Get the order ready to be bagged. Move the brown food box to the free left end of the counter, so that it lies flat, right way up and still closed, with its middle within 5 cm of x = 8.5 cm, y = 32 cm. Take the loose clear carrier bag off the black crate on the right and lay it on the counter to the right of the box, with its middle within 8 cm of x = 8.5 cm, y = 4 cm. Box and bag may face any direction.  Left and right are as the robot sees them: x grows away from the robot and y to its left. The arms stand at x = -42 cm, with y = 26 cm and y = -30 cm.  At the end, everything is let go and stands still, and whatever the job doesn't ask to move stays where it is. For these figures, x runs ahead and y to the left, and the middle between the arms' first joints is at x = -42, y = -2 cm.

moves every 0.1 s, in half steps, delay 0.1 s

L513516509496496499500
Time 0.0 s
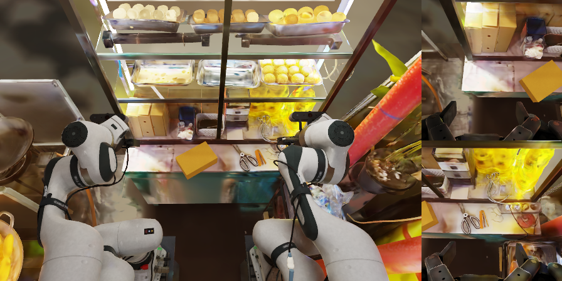C557 R582705379499587549600501500089e569658227 L413708377502588547600498500088e434655229

L526530515491492499500
L552556533484488499500
L564570544479484498500
L574582551476480496500
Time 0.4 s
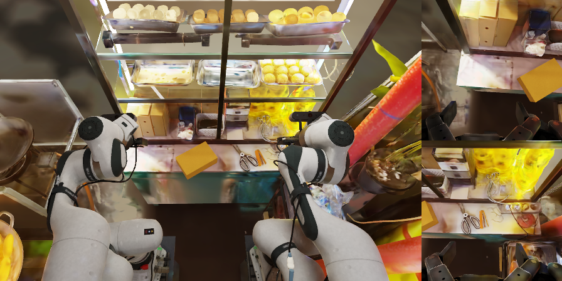C557 R582705379499587549600501500089e569658227 L423719381500593536600497509088e435647239

L574580551476480496500
L577578547478480497500
L579576547477480499500
L582576544477480499500
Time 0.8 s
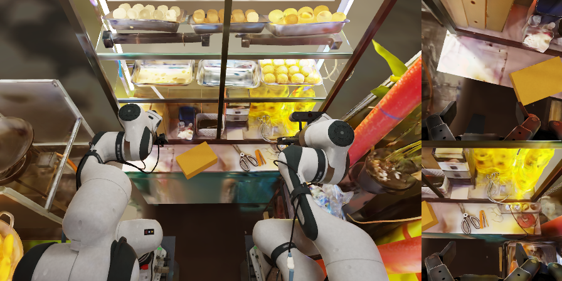C557 R582705379499587549600501500089e569658227 L439737390498598519597497525088e435634265

L584574540475480498500
L588572534482476498500
L591570530487470498500
L595566524494466498500
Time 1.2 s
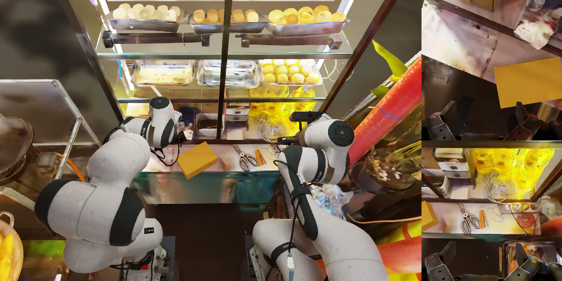C557 R582705379499587549600501500089e569658227 L458753397499600504591499543088e436630291

L596566522498466499500
L600562517500466500500
L602562514498464499500
L605558513498466499500
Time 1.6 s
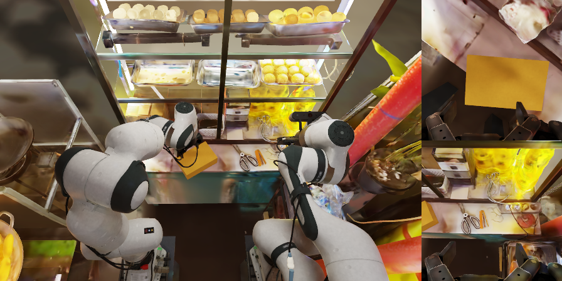C557 R582705379499587549600501500089e569658227 L479767400499600502576499565088e436634311

L603560512498466499500
L603558509498466499500
L599556512498468499500
L574542512500476500500
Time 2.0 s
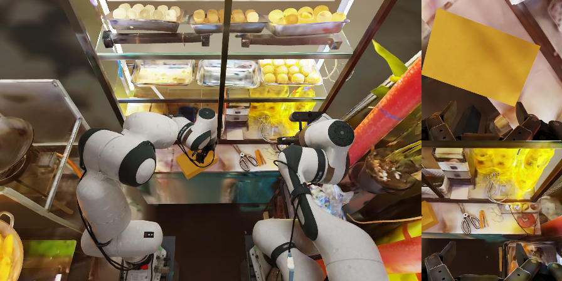C557 R582705379499587549600501500089e569658227 L501779401501600500557500582088e438640327

L552528509502484501500
L520510506502492501500
L504502505
L496500502
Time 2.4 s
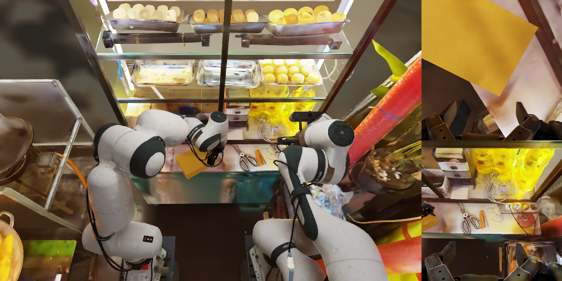C557 R582705379499587549600501500089e569658227 L508783402500600500551500586088e442645334

hold
hold
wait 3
L499520502
L497540505
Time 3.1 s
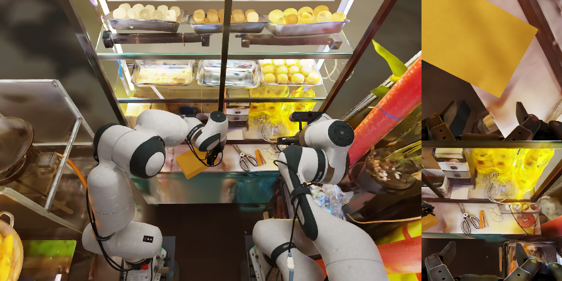C557 R582705379499587549600501500089e569658227 L507783402500600500551500586088e442646335

L492570509
L489584512500498500500
L472556512
L457520514
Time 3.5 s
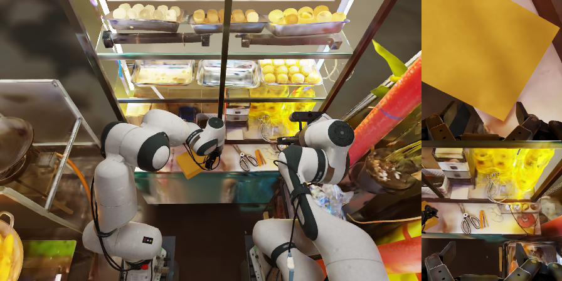C557 R582705379499587549600501500089e569658227 L504799403500600499551501586088e442650340

L429492508503510499500
L414496495501518498500
L407502490499520497500
L408500493501520498500
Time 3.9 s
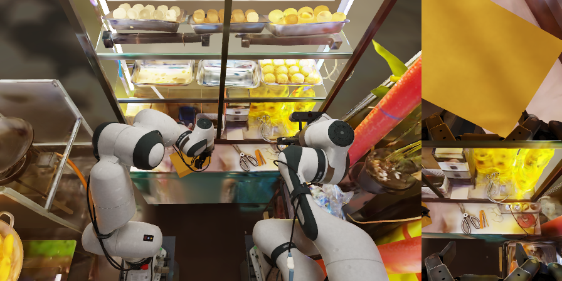C557 R582705379499587549600501500089e569658227 L487798403500600500560501580089e437648339

L410498494500518500500
L410498490500518500500
L410500494501520498500
L409498496501520498500
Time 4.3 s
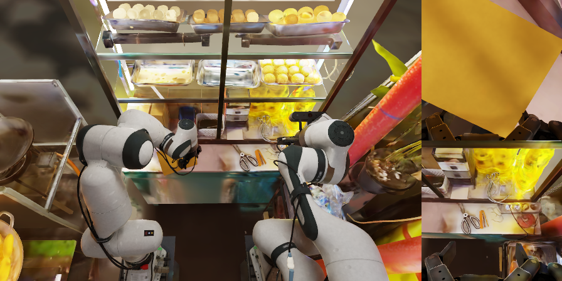C557 R582705379499587549600501500089e569658227 L468798402499600500571501571089e430645336

L408500493499518497500
L411498492498518499500
L410498494501518498500
L411498495501518498500
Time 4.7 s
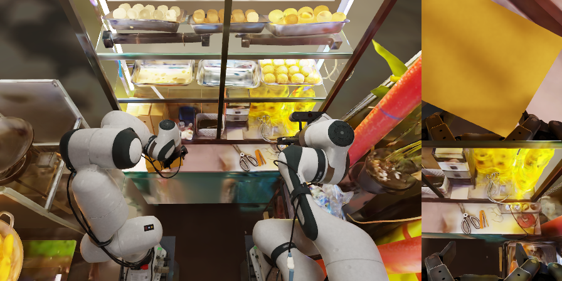C557 R582705379499587549600501500089e569658227 L448798401500600499580501560089e422643333

L410500494501518498500
L409500496500518500500
L429500498500514500500
L448498498500512500500
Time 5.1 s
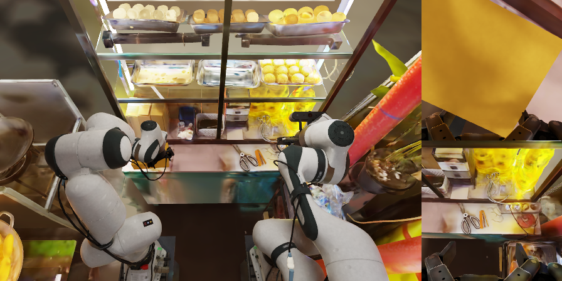C557 R582705379499587549600501500089e569658227 L430798401500600499587500549089e417642330

L478500500500506500500
L494500498
hold
hold
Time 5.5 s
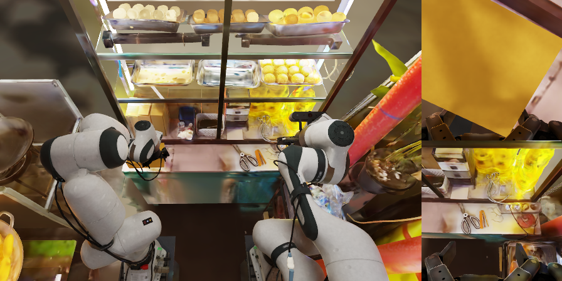C557 R582705379499587549600501500089e569658227 L427798400500600499588500547089e415642329

hold
hold
R516512484496500499500 L510494490
R532522471493502500500 L522488479
R562538445487504501500 L526458476
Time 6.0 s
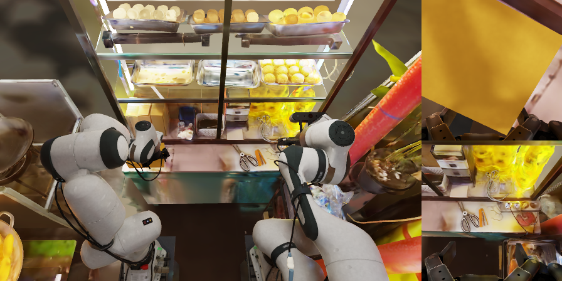C557 R586708376500589546600501499089e567659227 L429797398500600499588500547089e417640326

R576550428483504500500 L521434480
R586556420480502501494 L505400486
R583556424481502499494 L500384490
R583556424480504501493 L487380484504508501500
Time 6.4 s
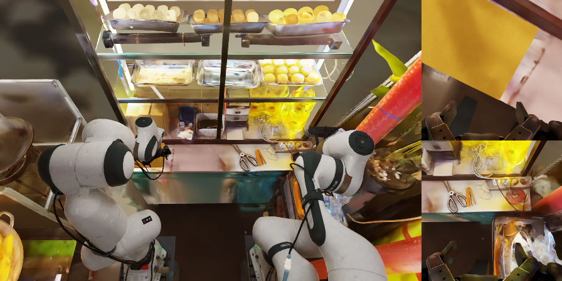C557 R602719360500594534600501496083e562661225 L431778396499600500588500547089e427633309

R583556424480504501500 L478386473511514502500
R585556425480504501500 L463398455518520505500
R587556426480504501500 L457402449522526507500
R585556425480502501496 L457408449523526506500
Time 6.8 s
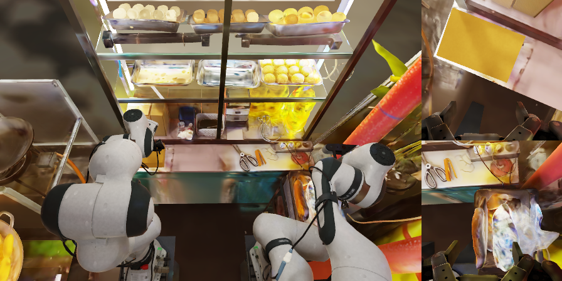C557 R620731344501598519600501492081e557658229 L424755389496599513594500534089e442632280

R588556424480502501500 L459412450521524505500
R585554425480504501494 L469436464514518505500
R583552428481504499500 L479458474508512503500
R565540447486502500500e528468534 L491486492502506501500
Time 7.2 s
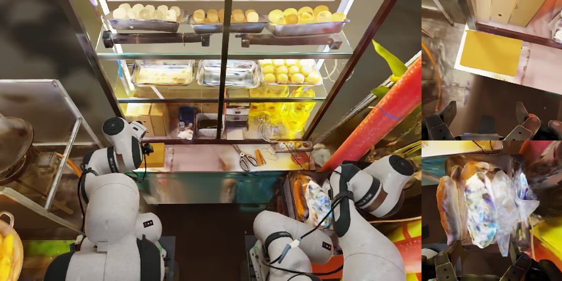C557 R637743327500600504599500489073e558650236 L417740381495597525598500521089e448639256

R548530462490502500500e528478524 L495496497
R523514484
R509504494
hold
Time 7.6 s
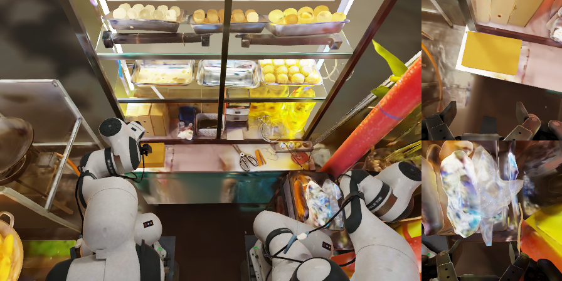C557 R643746323500600500599500488073e562646241 L416740381495597525598500520089e448639254

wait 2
R499514497
R499530494
R498562489501504498500
R499580487499506497500
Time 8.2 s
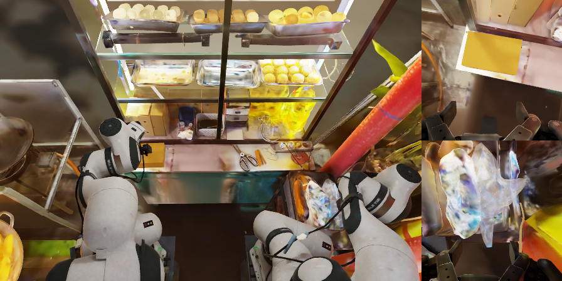C557 R642752322500600500599500487073e563645242 L416740381495597525598500520089e448639254

R498580489
R502568494
R505558496
R504558501
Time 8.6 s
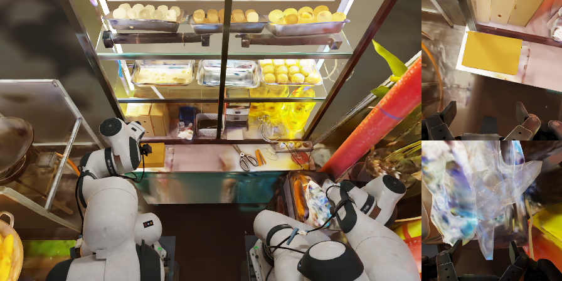C557 R642767319500600500599500486073e567640249 L416740381495597525598500520089e448639254

R503548502
R503536502
R502526501500502500460e527494514
R500526500500502500460e525496512
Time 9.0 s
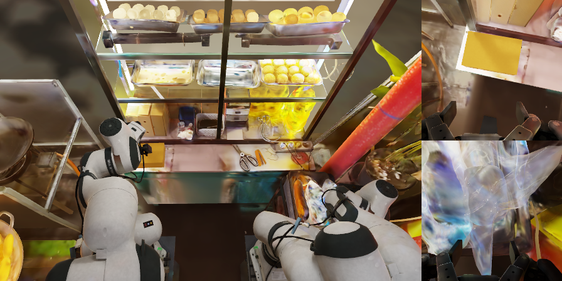C557 R642775320500600500599500485070e573637255 L416740381495597525598500520089e448639254

R500516500500500500460
R503506499500500500460
R501502498500500500460
R501502498500500500460
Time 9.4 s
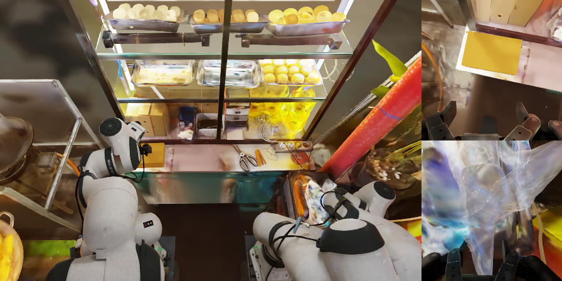C557 R642777320500600500599500485053e575637256 L416740381495597525598500520089e448639254

R501502498500500500460
hold
R501488498
R500476500
R499454502
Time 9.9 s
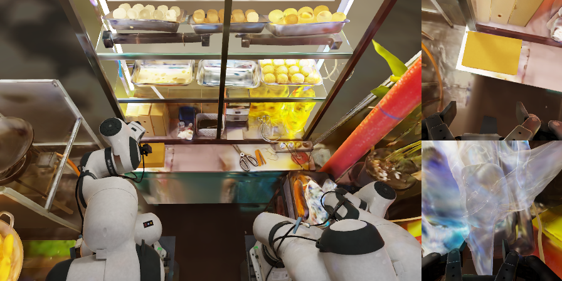C557 R642775320501600500599499486053e573638254 L416740381495597525598500520089e448639254

R499442502
R498424503
R498412503
R498428503
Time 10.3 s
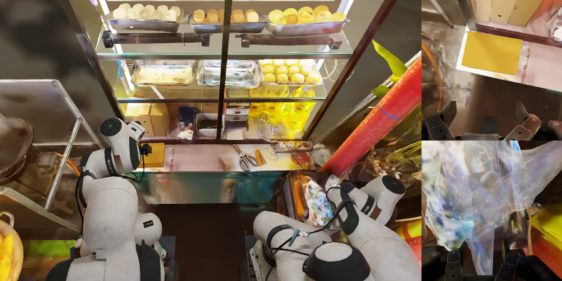C557 R642760321501600500599499485053e566643245 L416740381495597525598500520089e448639254

R497452501
R496482502
R498492503
R498498499
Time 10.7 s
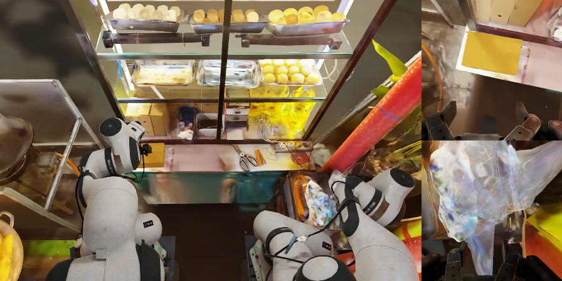C557 R642754321500600500599500486053e563645241 L416740381495597525598500520089e448639254

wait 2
R483498518500494500490
R466496535500488500490
R438496566500478500490
R422494582500472500490
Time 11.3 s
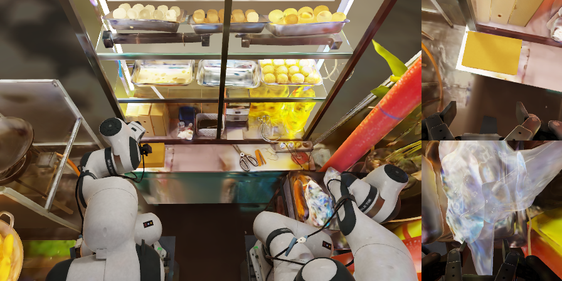C557 R636754328501600500600499495053e566646241 L416740381495597525598500520089e448639254

R411494595499470502490
R414494594500470500490
R417496593500468500490
R415498592500470500490
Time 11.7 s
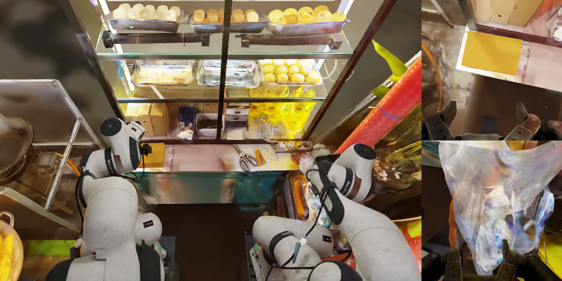C557 R617753348500600500598499520053e574644245 L416740381495597525598500520089e448639254

R410502589499470502490
R408502589500470500490
R405508583500470500490
R403512579500470500490
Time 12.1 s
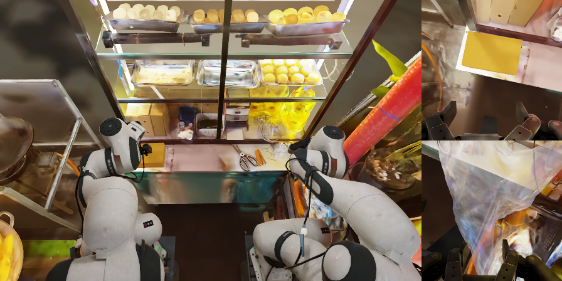C557 R597754366500600500591500542053e583638258 L416740381495597525598500520089e448639254

R399518574498468499490
R396520572498466499490
R392524567498464499490
R394526563498464499490
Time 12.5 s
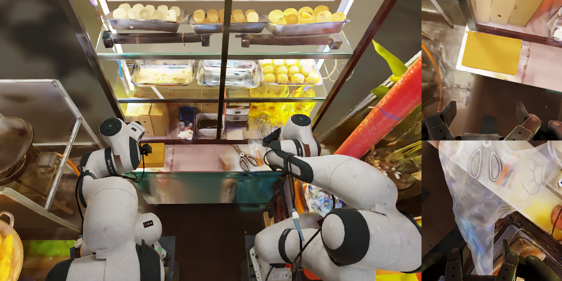C557 R575758380501600500576499565053e583632278 L416740381495597525598500520089e448639254

R393532558498464499490
R390534555498466499490
R389536553498466499490
R389536550498466499490
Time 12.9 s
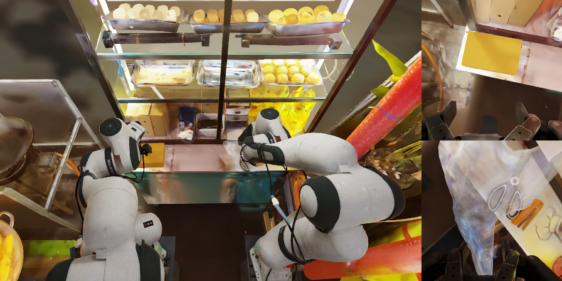C557 R551765391503600499556499583053e573630298 L416740381495597525598500520089e448639254

R387538549498468499490
R387538549498468499490
R389540550498466499490
R390542548498464499490
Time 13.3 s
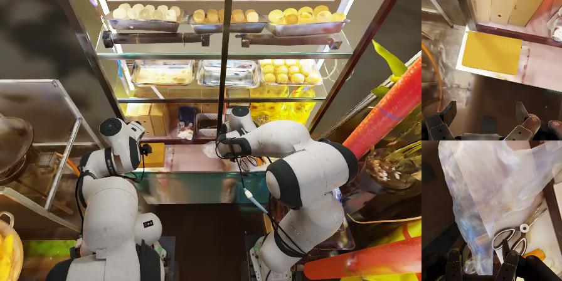C557 R527773401504600499532500595053e556634313 L416740381495597525598500520089e448639254

R404552541498470499490
R417558533498476499490
R444572525500486500490
R459580518502494501490
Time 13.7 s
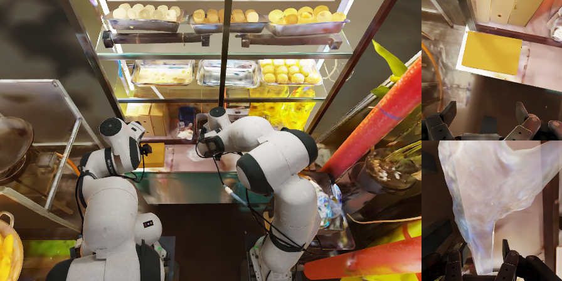C557 R510786407506600499515500599053e541642325 L416740381495597525598500520089e448639254

R476576510
R481564506499496502490
R488542504
R495532504
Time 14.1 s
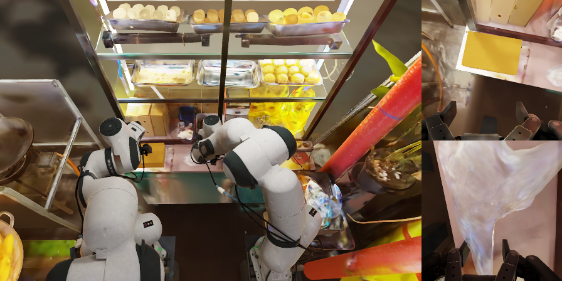C557 R507800408506600499512501599053e534650332 L416740381495597525598500520089e448639254

R499516502
R496506499
R496498502
hold
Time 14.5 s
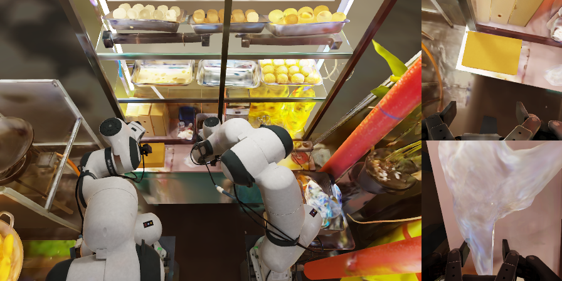C557 R507802409505600499512500599053e533651334 L416740381495597525598500520089e448639254

hold
hold
R498500499500500500520
R498500499500500500520
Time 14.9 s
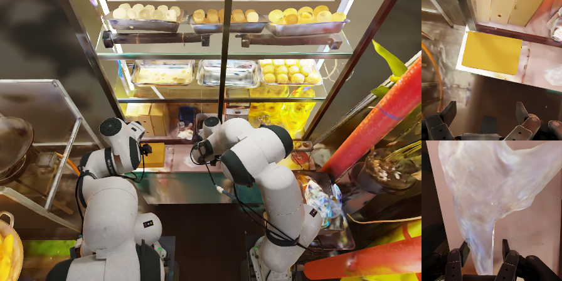C557 R506802409505600499512500599053e533651334 L416740381495597525598500520089e448639254

R500500500500500500520
R500500500500500500513
hold
hold
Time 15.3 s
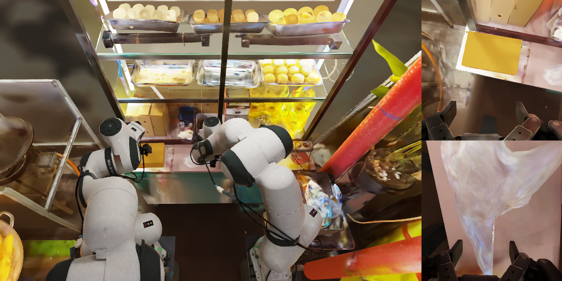C557 R506802409505600499512500599073e534651333 L416740381495597525598500520089e448639254

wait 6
R500484500
R500466500
R501430498
R505408496
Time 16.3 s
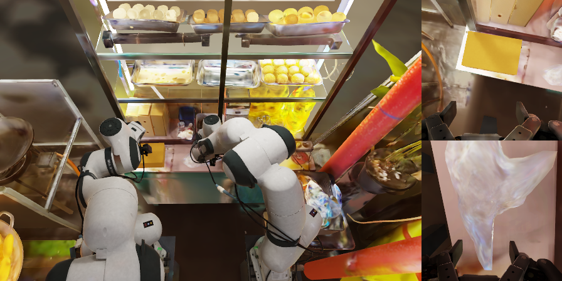C557 R506795409505600499512500599073e537647330 L416740381495597525598500520089e448639254

R510392485501504503500
R517390475503506507500
R524400468503508509500
R525408464502508511500
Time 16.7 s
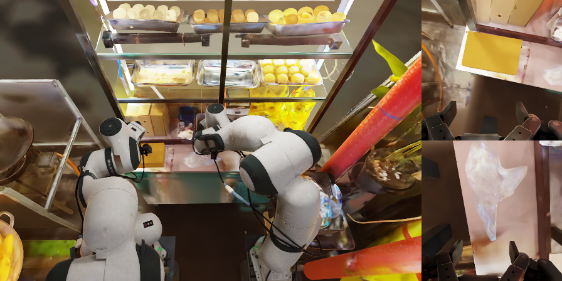C557 R508771405500600500517500599073e548637318 L416740381495597525598500520089e448639254

R518438474502506508500
R514460483501504506500
R507490493
hold
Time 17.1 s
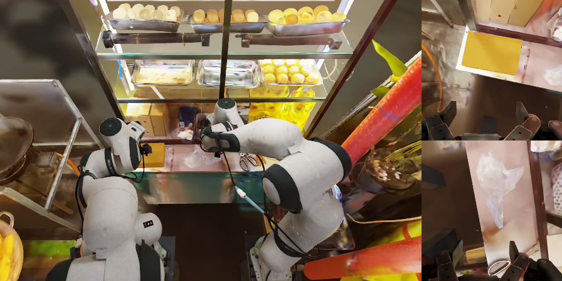C557 R511761401494600501520500598073e557632309 L416740381495597525598500520089e448639254

hold
hold
hold
hold
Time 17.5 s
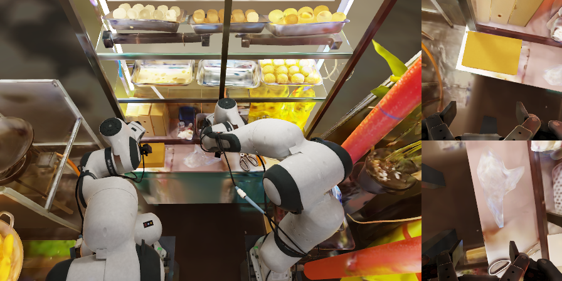C557 R511761401495600501520500598073e557632309 L416740381495597525598500520089e448639254

hold
hold
hold
hold
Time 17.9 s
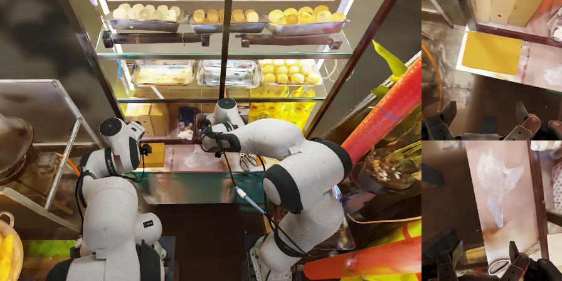C557 R511762401495600501520500598073e557632309 L416740381495597525598500520089e448639254

hold
hold
hold
hold
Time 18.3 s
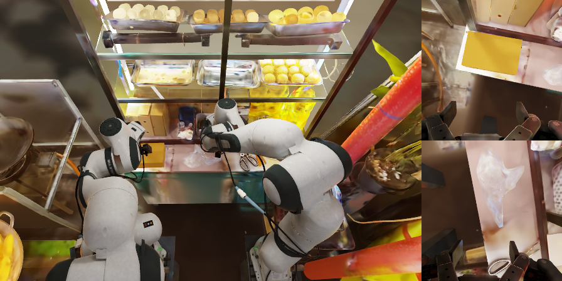C557 R511762401495600501520500598073e557632309 L416740381495597525598500520089e448639254

done
